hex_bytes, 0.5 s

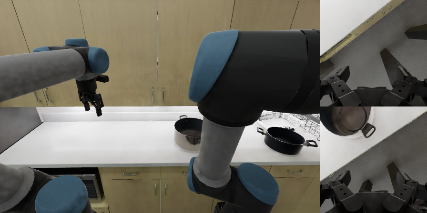R 290 347 725, -3 99 11, 84 9 -53, 85. L -303 304 608, 1 100 2, 82 0 -58, 85. Camera 800, 0 41 91, 100 0 0

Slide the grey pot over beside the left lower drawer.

B7B78FC439529455F4003800800800800800800000
